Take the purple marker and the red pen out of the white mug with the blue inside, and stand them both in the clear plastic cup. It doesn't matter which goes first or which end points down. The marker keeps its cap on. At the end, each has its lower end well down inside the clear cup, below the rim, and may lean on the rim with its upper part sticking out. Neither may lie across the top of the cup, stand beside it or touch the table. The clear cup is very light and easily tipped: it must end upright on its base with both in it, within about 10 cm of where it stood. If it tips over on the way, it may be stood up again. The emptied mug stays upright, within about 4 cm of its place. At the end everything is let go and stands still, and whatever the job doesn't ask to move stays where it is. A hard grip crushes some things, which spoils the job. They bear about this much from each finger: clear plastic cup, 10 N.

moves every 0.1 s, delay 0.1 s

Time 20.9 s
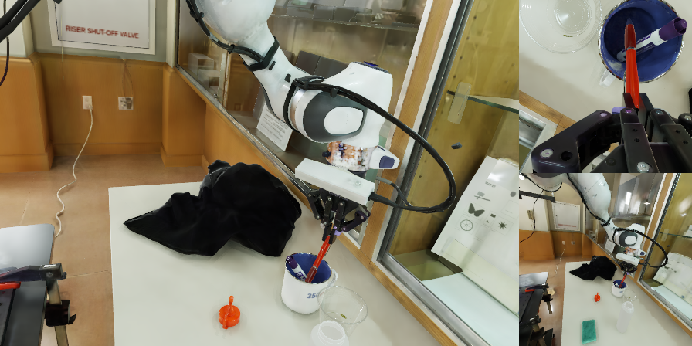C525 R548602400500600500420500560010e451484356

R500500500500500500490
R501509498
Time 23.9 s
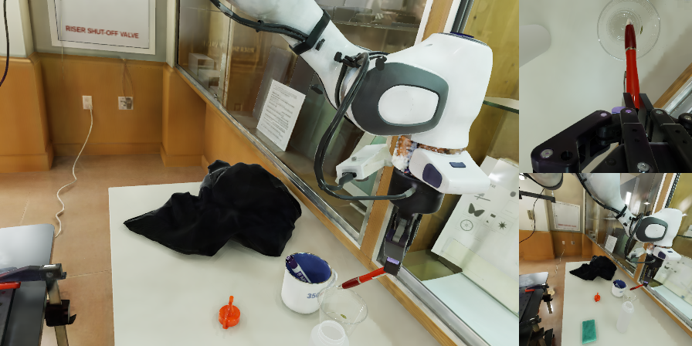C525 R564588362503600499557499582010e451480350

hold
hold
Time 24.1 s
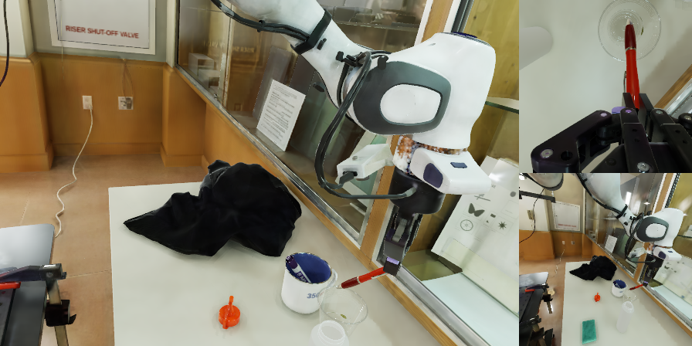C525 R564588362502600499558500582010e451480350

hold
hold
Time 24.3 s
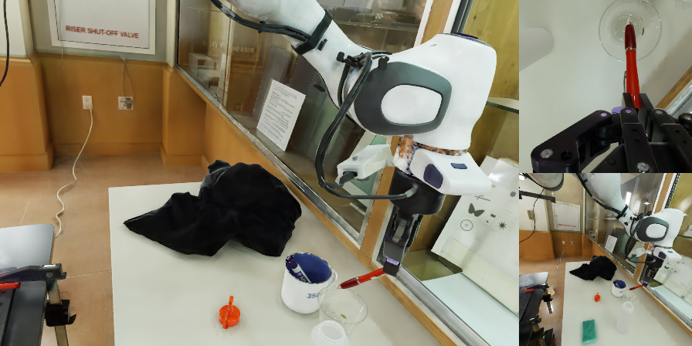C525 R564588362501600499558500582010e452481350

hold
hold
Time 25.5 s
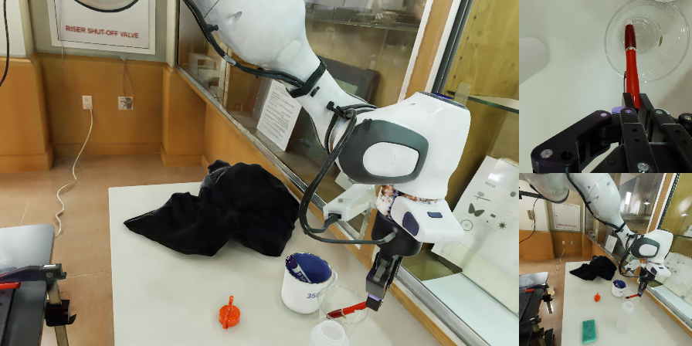C525 R561608361498600497559504581010e456489352

R506510505502500497490
R505507504502499497490
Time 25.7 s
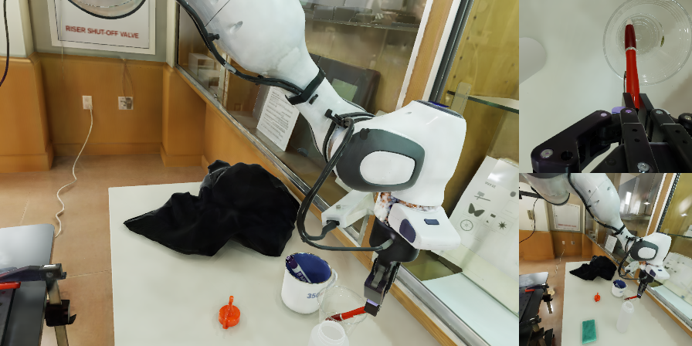C525 R562610361499600497559503581010e456491352

R505505504502499498490
R504503504
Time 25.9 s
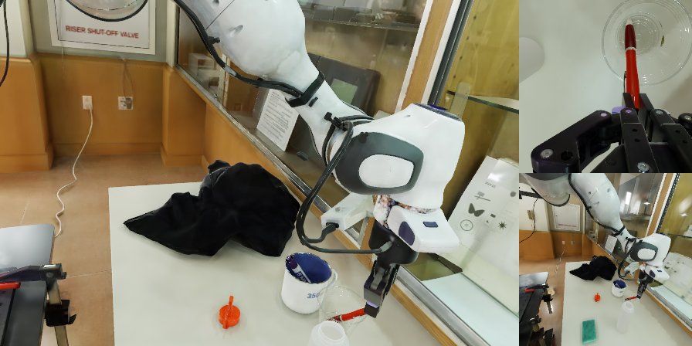C525 R562611361499600497559503581010e456492352

R504502504
R504502504
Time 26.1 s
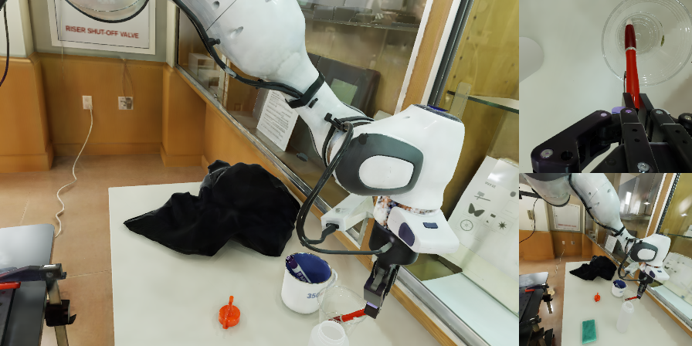C525 R562611361499600497559503581010e456492352

R503501504
R503502504
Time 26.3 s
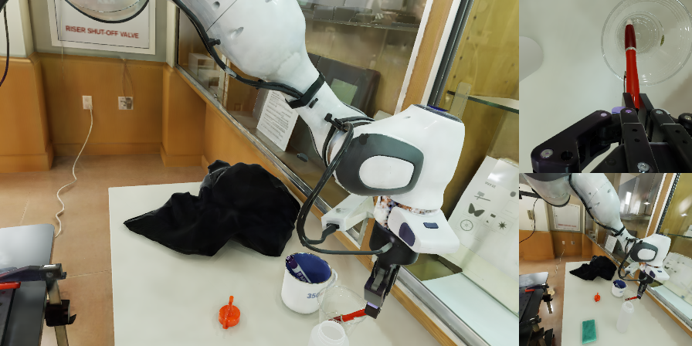C525 R562611361499600497559503581010e456492352

R503501503
R502501501
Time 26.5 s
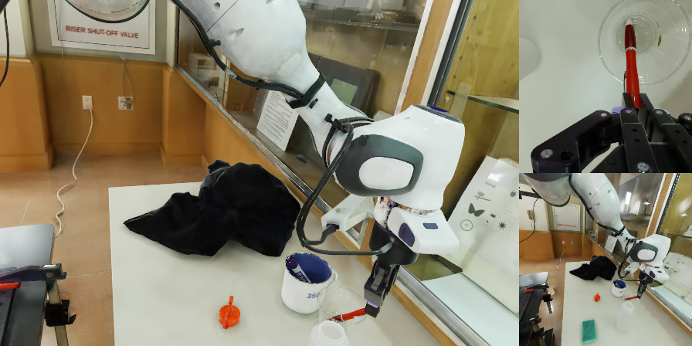C525 R562611362500600498559502581010e457492352

hold
hold
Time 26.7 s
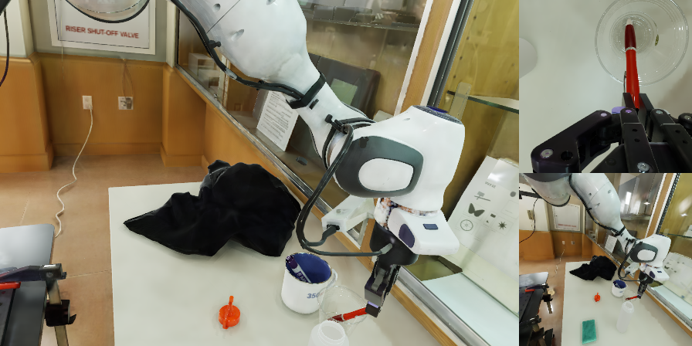C525 R563611362500600499559501581010e457492351

hold
hold
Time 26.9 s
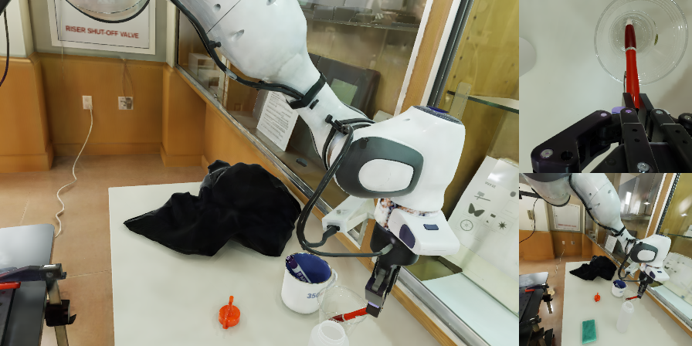C525 R563612362501600499559501581010e457492351

hold
R499500499499500500526
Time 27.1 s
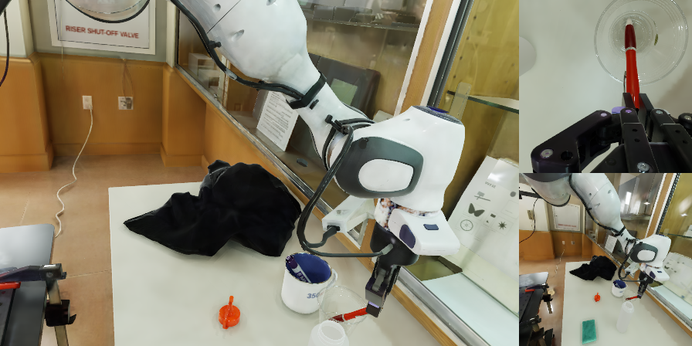C525 R563612362501600499558500581010e457492351

R499500499499500500526
R499500499499500500526
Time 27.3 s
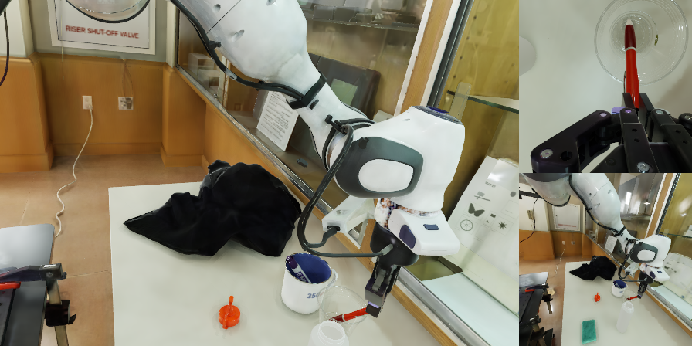C525 R563612362501600499558500581015e457492351

R499500499499500500517
R499492499499500500508
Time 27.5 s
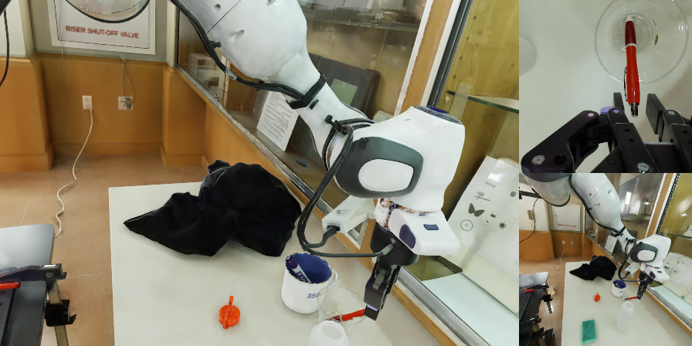C525 R563612362501600499558500581032e457492351

R499484499
R494471504500497500500
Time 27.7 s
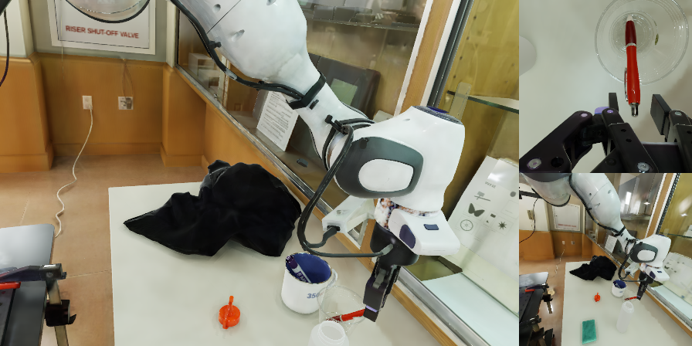C525 R563611362501600499558501581037e457492351

R489460508500494500500
R472461522500483501500
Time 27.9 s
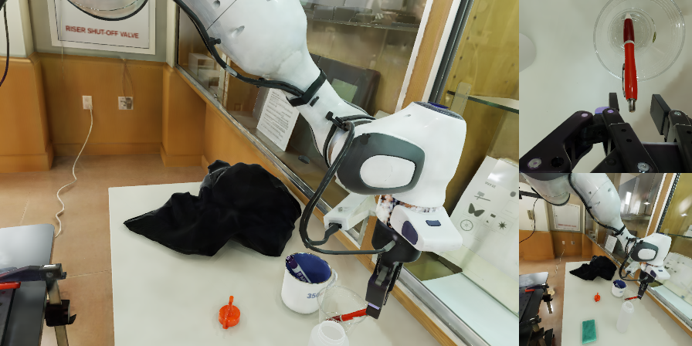C525 R564609363502600499557500582037e456491351

R454468533500474502500
R438481544500465503500
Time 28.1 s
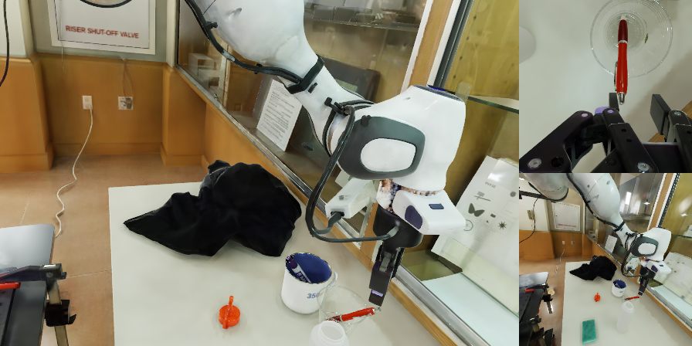C525 R563604366503600499550500587037e454487352

R431491549500458503500
R431497546500458502500
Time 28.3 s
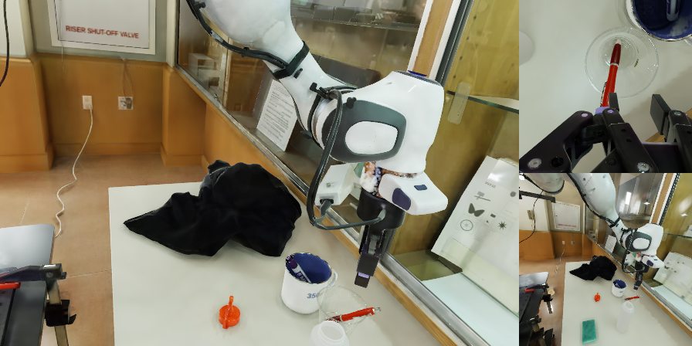C525 R556602374502600499533500594037e451482353

R434498541500460502500
R444497532500468501500
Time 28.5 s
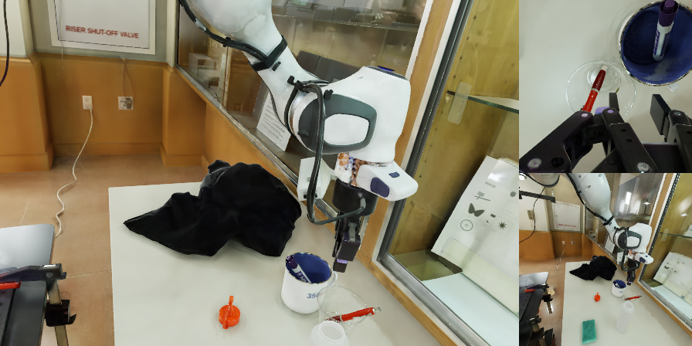C525 R547603382501600500511500599037e447478355

R452495525500475501500
R464494515500484500500
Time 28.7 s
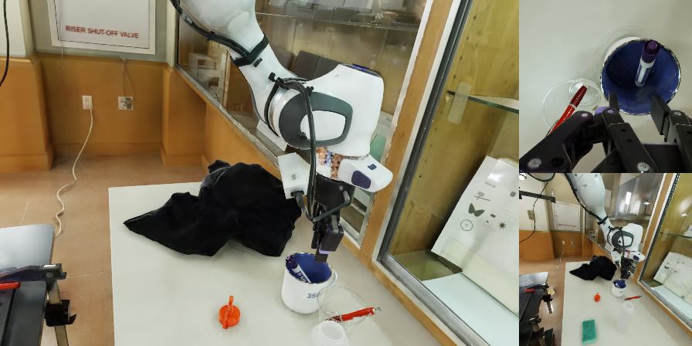C525 R539604389500600500494500600037e445475356

R473493508500490500500
R482493501500494500500
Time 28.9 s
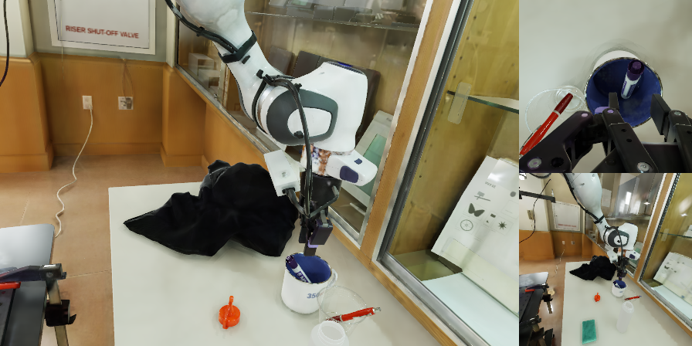C525 R535604392500600500486500599037e443473357

R489492498
R493493496
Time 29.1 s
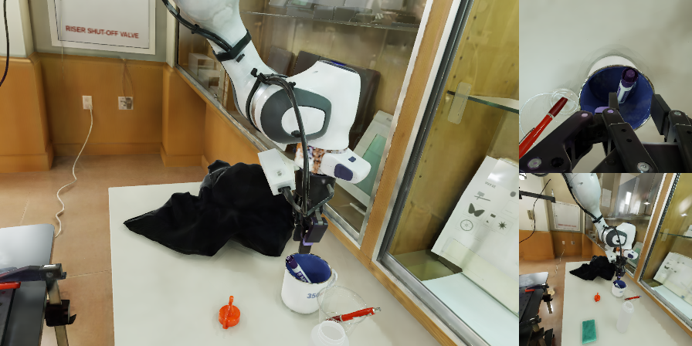C525 R533604393500600500483500599037e442472357

R494493496
R494493496
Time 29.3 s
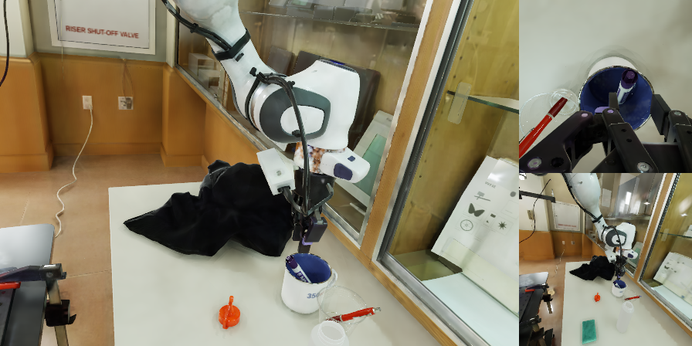C525 R533603393500600500482500598037e442472357

R495494496
R495494497
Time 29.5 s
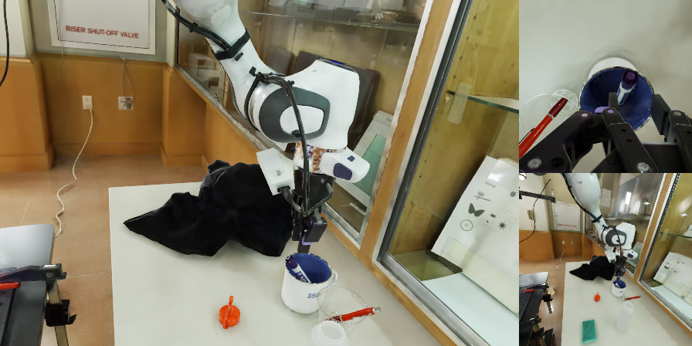C525 R532603393500600500482500598037e441471356

R497495498
R498497499
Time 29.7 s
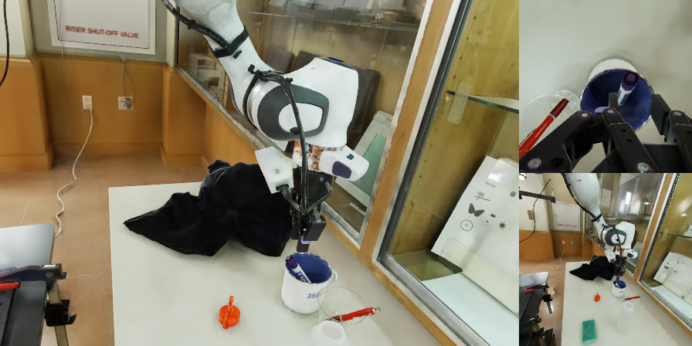C525 R532602392500600500482500598037e441470356

hold
hold
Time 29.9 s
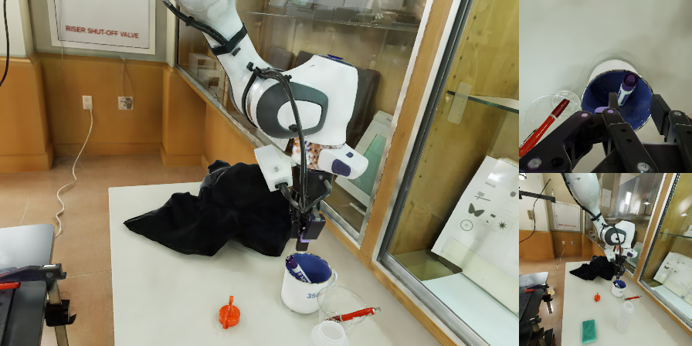C525 R531601392500600500482500598037e440469356

R501502500
R501502500
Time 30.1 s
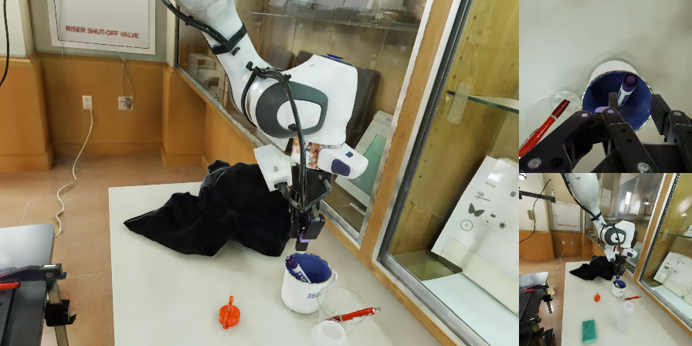C525 R531601392500600500482500598037e440469356

R502501501
R502501501
R502501501
R502501500
R502501500
R502501500
R500508500
R497514501
R495524501
R494532501
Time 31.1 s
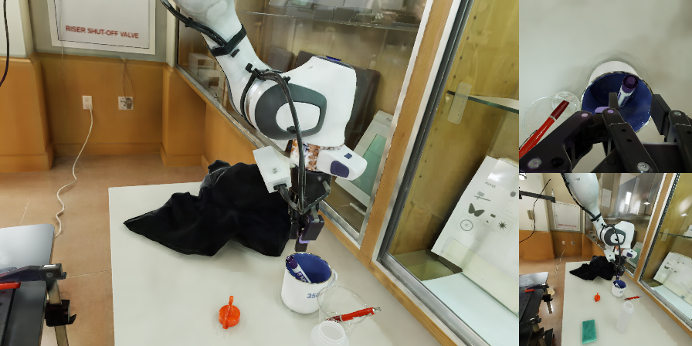C525 R531603392500600500481500598037e440470356

R495532501
R497528502
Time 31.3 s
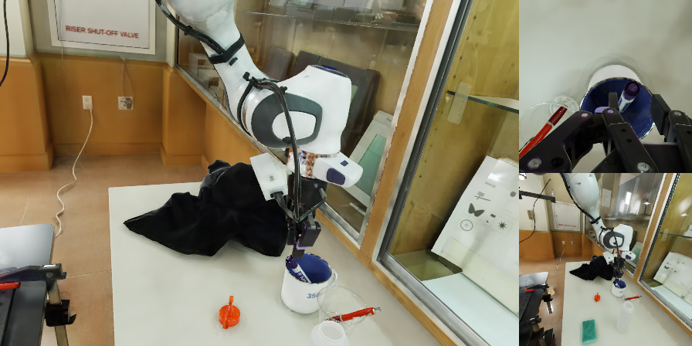C525 R530607392500600500481501598037e441472357

R498520503
R499513504
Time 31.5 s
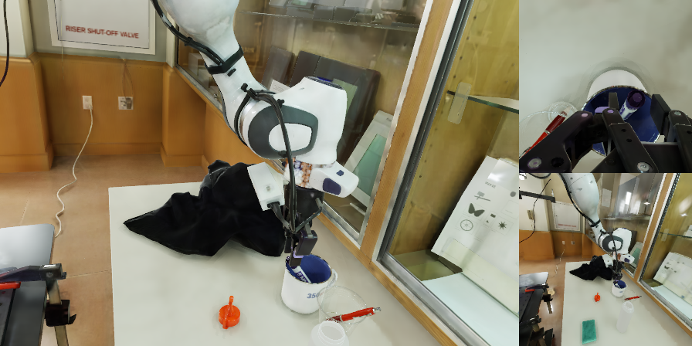C525 R529611391501600499481501598037e443473358

R500507505
R500504505
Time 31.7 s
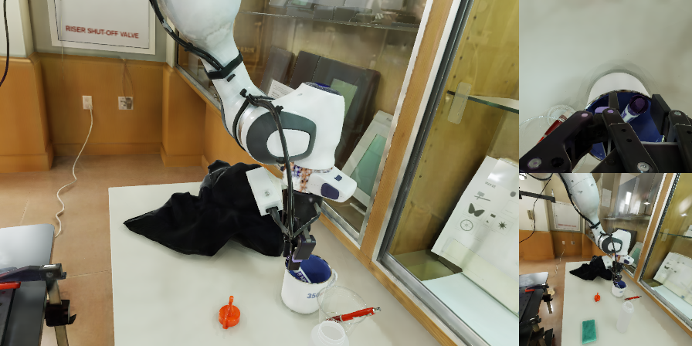C525 R529613391501600499481501598037e443474358

R500502505
R500502505
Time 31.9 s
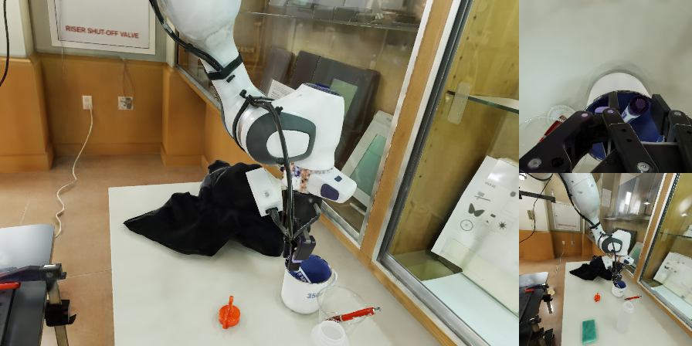C525 R529613391501600499481501598037e443475358

R500502505
R500502505
R500502505
R501502504
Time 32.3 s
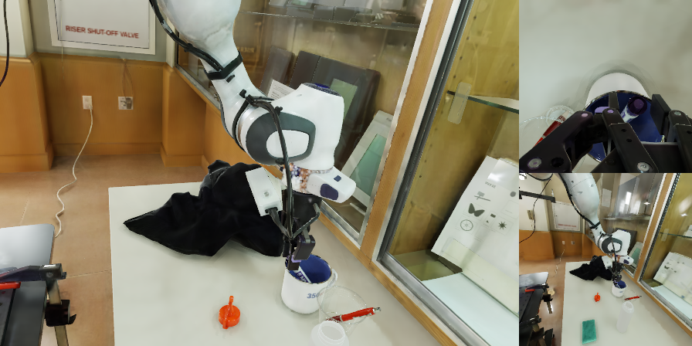C525 R529613392501600499481501598037e443475358

R502502502
R502502501
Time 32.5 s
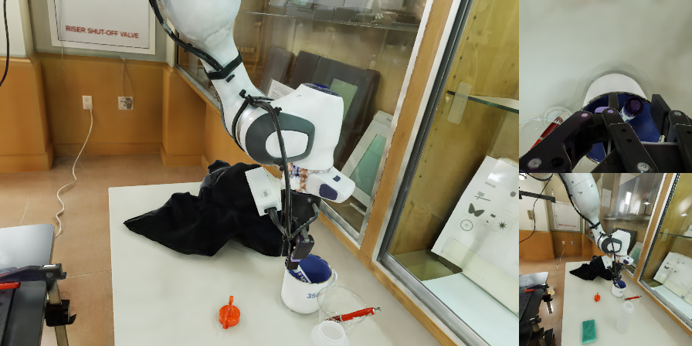C525 R529613392500600500481501598037e443475358

R502501500
hold
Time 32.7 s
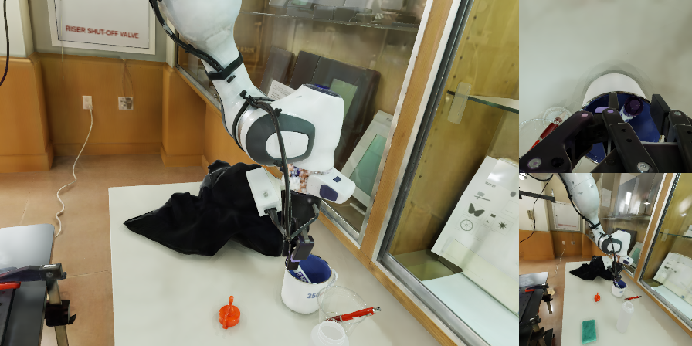C525 R529614392500600500482500598037e443475358

hold
hold
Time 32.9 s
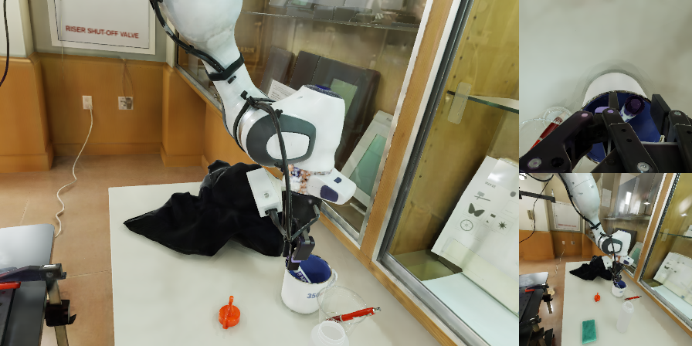C525 R529614392500600500482500598037e444475358

hold
hold
R500500500500499500463
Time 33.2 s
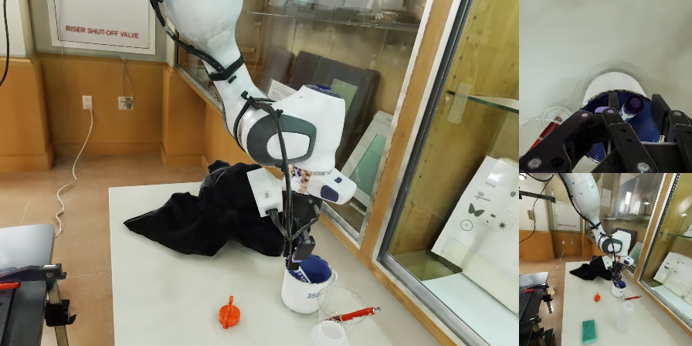C525 R529614392500600500482500598037e444475358

R500500500500499500463
R500500499500499500467
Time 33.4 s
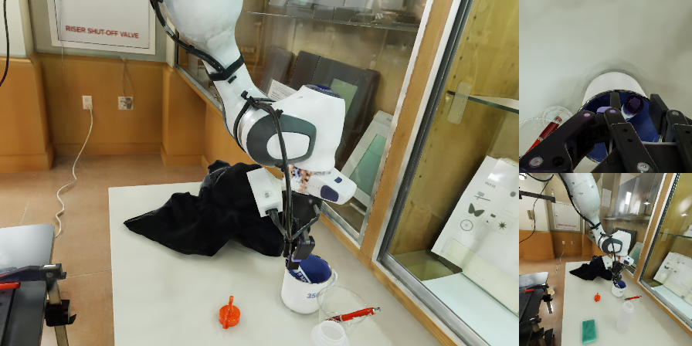C525 R529614393500600500482500598029e444475358

R500500499500500500476
R500500499500500500482
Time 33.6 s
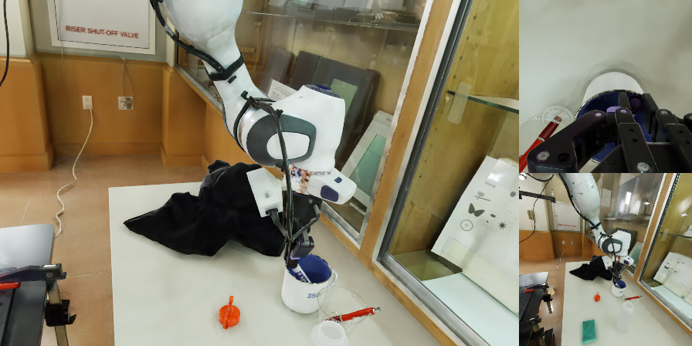C525 R529614393500600500481500598018e444475358

R500500500500500500482
R500500500500500500482
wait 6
R500500500
R500499500
R498491500
R497483499
R493464499
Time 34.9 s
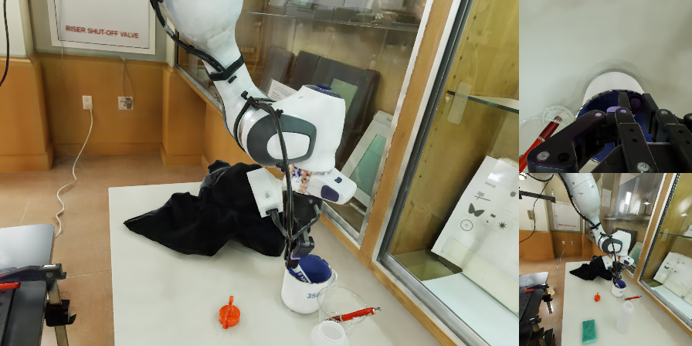C525 R529614392500600500481500598018e444475358

R489446498
R484428495499502503490
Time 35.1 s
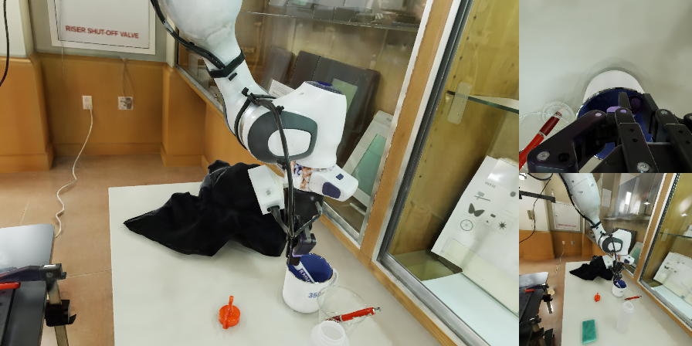C525 R530611393501600501481499598018e443474357

R478418492498504505490
R483423484497506507490
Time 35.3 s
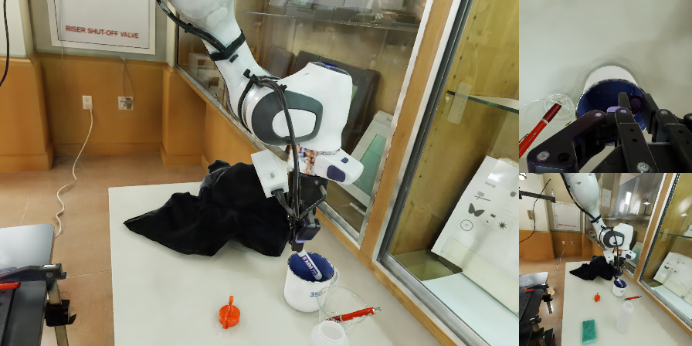C525 R530602394500600502482498598018e440469356

R490434477496509508490
R507459468496511509490
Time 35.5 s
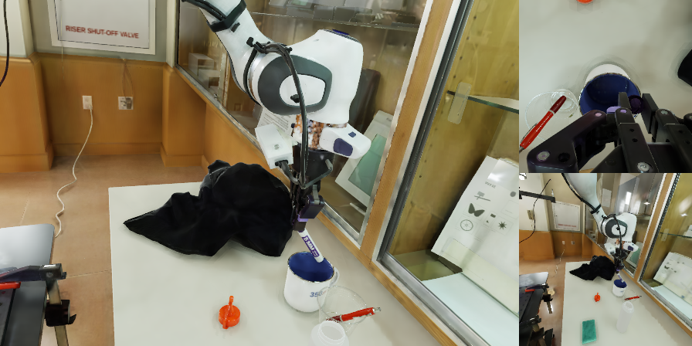C525 R529590393497600503484497599018e436464353

R524479463496512510490
R532498464496511509490
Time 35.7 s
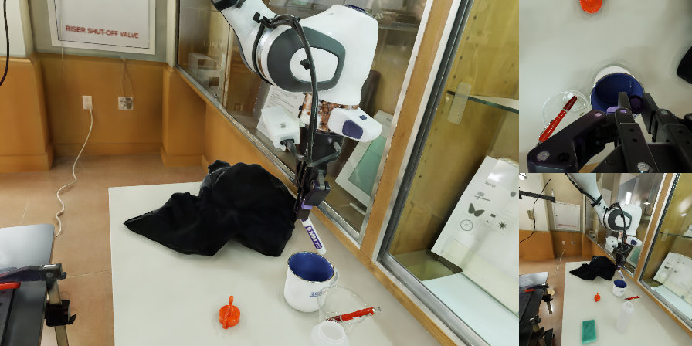C525 R530583389493600502488497599018e435462351

R536510469497510508490
R529515479497507506490
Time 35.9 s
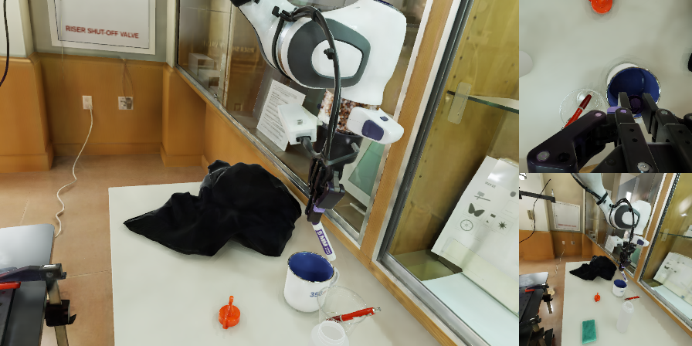C525 R534581383489599502493498600018e438464349

R522515487497505505490
R513509495497503504490
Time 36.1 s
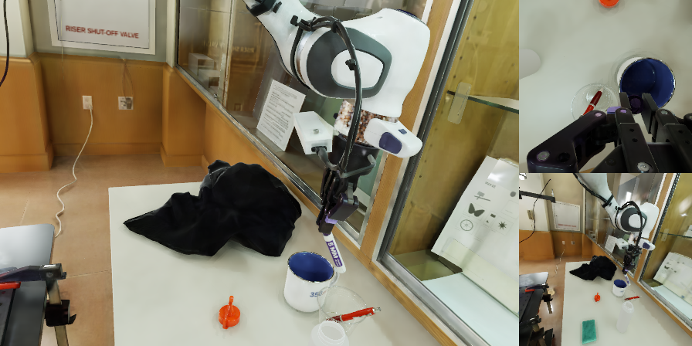C525 R539584380487599502497498600018e442468349

R507503498498502503490
R503498499498501502490
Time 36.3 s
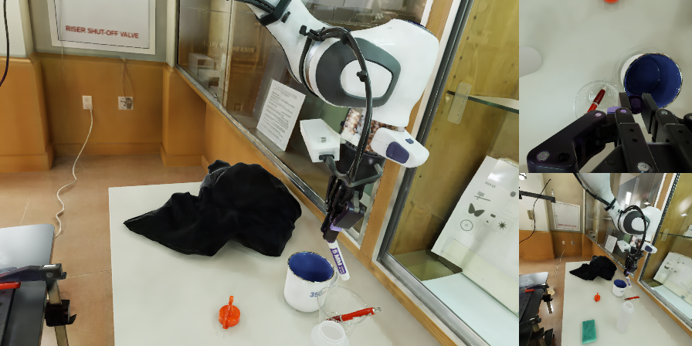C525 R541586379486599501498498600018e445471349

R501496498
R499496497
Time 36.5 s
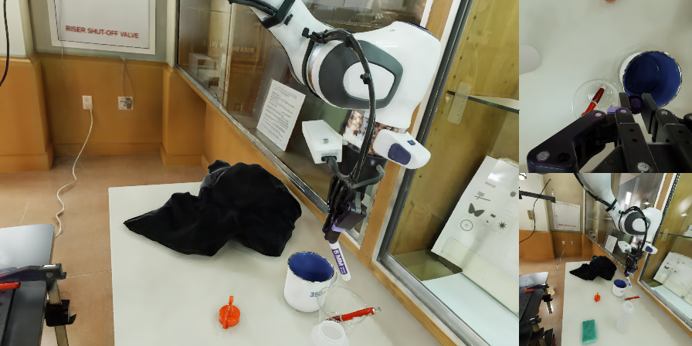C525 R541586380485599501497498600018e445472350

R498497497
R499498497
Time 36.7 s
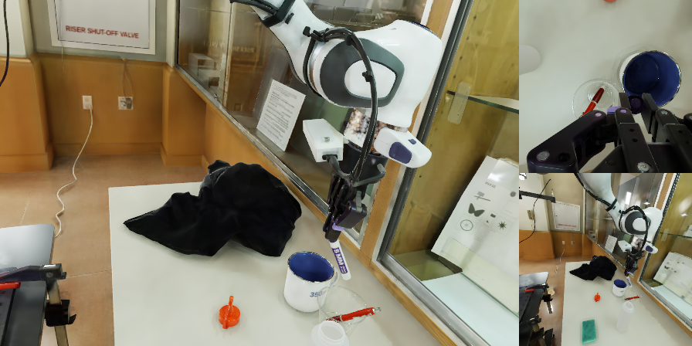C525 R541586379485599501497499600018e445472350

R499499498
hold
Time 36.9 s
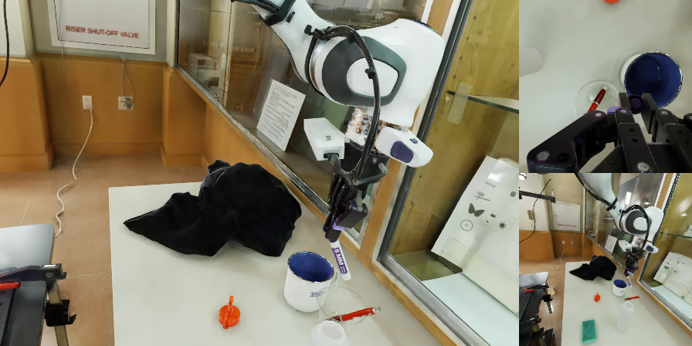C525 R541585379484599501498499600018e445472350

hold
hold
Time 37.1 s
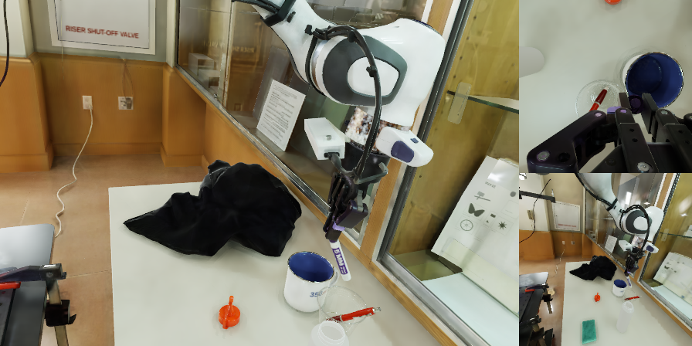C525 R541585379484599500498500600018e445472350

hold
hold
